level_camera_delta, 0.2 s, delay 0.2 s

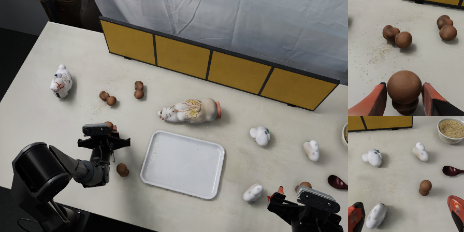R 318 757 132, 30 66 69, 93 -2 -37, 99. L -223 924 392, -4 52 85, 100 2 3, 37. Camera 985, 0 90 43, 100 0 0

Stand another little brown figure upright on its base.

R500500500500500500501 L500508502501499499495
